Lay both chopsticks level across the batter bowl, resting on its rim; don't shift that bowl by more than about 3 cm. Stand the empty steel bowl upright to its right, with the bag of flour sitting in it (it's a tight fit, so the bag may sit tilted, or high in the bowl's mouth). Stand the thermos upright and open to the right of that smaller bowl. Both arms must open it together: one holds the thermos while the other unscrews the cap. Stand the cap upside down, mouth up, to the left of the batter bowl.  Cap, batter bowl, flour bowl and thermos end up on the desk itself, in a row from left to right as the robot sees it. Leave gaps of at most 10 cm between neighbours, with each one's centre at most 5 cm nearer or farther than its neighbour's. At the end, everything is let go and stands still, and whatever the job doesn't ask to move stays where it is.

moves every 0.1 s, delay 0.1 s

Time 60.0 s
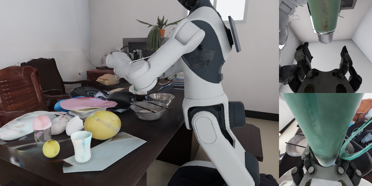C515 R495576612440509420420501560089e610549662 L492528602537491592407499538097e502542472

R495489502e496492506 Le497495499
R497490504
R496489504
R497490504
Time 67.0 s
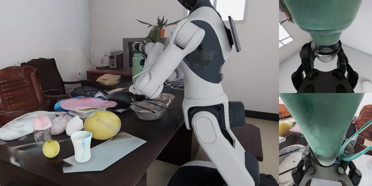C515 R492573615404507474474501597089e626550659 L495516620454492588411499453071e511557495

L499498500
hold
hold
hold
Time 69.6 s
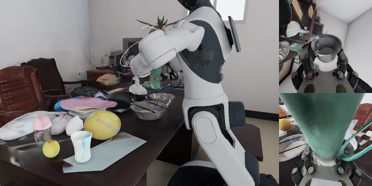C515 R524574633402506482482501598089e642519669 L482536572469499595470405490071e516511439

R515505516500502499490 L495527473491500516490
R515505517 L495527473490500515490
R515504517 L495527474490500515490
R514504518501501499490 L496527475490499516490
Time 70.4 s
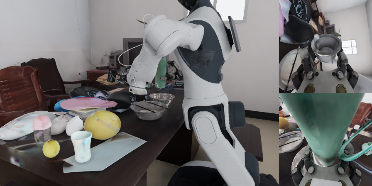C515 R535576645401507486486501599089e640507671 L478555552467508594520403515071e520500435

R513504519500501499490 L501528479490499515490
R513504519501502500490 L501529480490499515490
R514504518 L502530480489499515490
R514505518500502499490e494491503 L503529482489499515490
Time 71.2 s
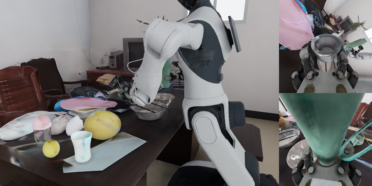C515 R545579658401507489489501599089e638502672 L479576538458517589560432541071e520502435

R514511515 L508530487489498514490
R513513513500502500490 L508530488489499514490
R512515511 L508530488489499514490
R511518507 L508530487489498514490
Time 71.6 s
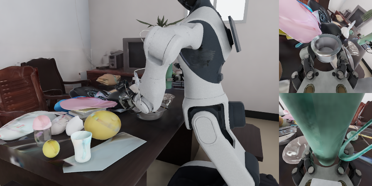C515 R549582664401507491491500600089e639503672 L481586534453521586571452551071e520507435

R510519506501502500490 L509530487489498514490
R508518504 L509528489491499512490
R506516502 L508524491492499510490
R505513502 L507519492493499509490e509515500
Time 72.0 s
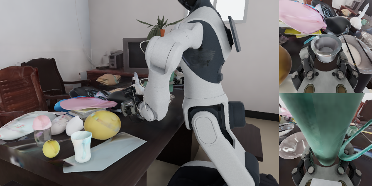C515 R553590665400507493493500600089e641510670 L483598529445522581578479559071e522515436

R503507502500501500490 L505511495496500504490e508509499
R502506502 L503510495497499503490
R502506502 L502509495497499505490
R503506502 L504510496497499504490
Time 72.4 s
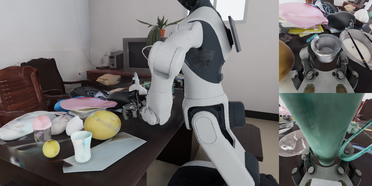C515 R554593666400507494494500600089e643514669 L484602527443522579579489560071e524519436

R502505502 L504509496497500503490
R501504502500501500490 L504508496497500503490
R501503502 L503507496497500503490
R502503502 L504507497498500502490
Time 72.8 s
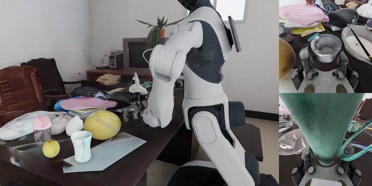C515 R555595666400507494494501600089e643516668 L485605526441522578579496561071e525522437

R502504502 L503506497498499502490
R502504501 L503506497498499502490
R501502501 L503504498
L503503499
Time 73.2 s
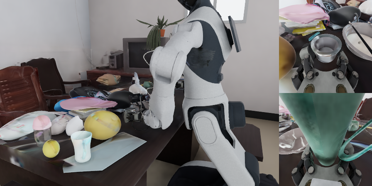C515 R555597666400507495495501600089e644517668 L485606525440522577579500562071e525523437

L503502499
L503502499
L502502499
L502502499
L502501499
hold
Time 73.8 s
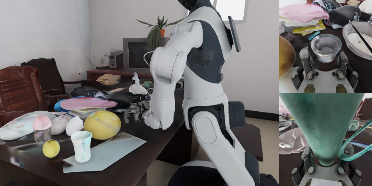C515 R555597666400507495495500600089e644517668 L486607525440522577579500562071e525524437

hold
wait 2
R500505500 L500507500
R500511500 L500514500
R500509500 L500510501
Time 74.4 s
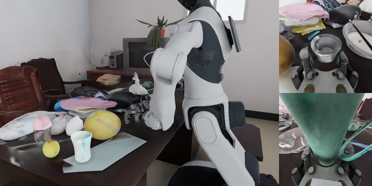C515 R556598666400507494494500600089e644518668 L486609524440522576579501562071e526525437

R499508501 L499508501
R499508501 L499509501
R499509501 L499509501
R499507500 L499507501
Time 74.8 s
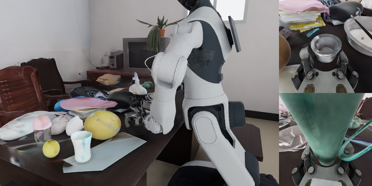C515 R556601666400507494494500600089e645522666 L486613524439522576578501562071e527528438

R499506500 L499505501
R499505500 L499505501
R499505500 L499504501
R499505500 L499504501
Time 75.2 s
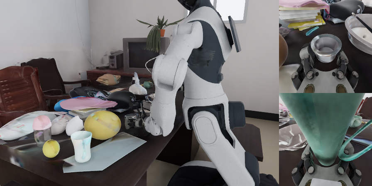C515 R556604666400507494494500600089e645525665 L486616524439522576578501562071e527531439

R500505501 L499505501
R500503501 L499503501
R500503500500501499522 L499500501500501500521
R501503500500501499522 L499499501501501500521
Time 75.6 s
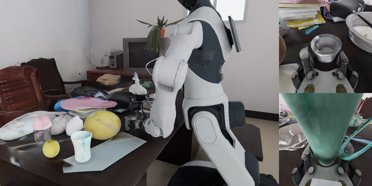C515 R555604666400506494494500600089e645526664 L486617525440522577579501562072e528532440

R501503500500500499519 L498499500500500500518
R501503500 L499500500
R501503500
R501502500
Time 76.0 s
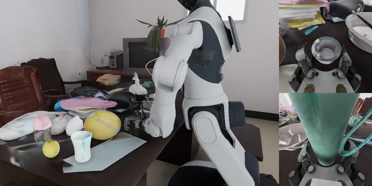C515 R555605666400506495495500600109e645526664 L486617525440522577579501561091e528532440

hold
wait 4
R506500500 L500492499
R512499500500500498500 L501483498
R521499501500500496500 L503474497
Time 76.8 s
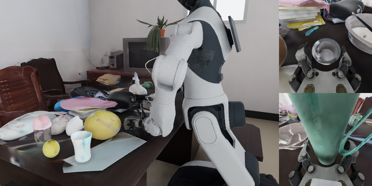C515 R557605666400507495495500600109e645525665 L486615525440522577579501562091e527530439

R528498501500500496500 L503468496
R531499501500500495500 L503466502500501500500
R531499501500500495500 L503467507500502499500
R531499501501499495500 L502471516499503498500
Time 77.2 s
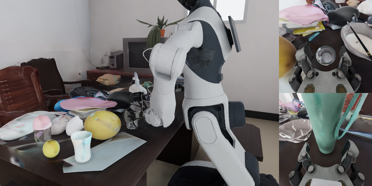C515 R567604667401513495495501600109e645519667 L487602525441523577579500561091e525519436

R531499500501499495500 L500474523498504499500
R518499500 L499475529499505499500
R506500500 L499478530500505499500
L499480531500505499500
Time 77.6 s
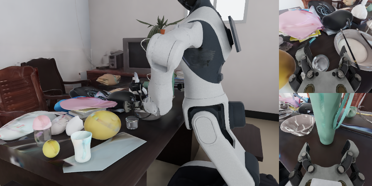C515 R577604667402518495495500600109e644514669 L488593534446527580583499556091e522513435

L499481532499505499500
L499482533499505499500
L500483534499505499500
L500484535500505499496
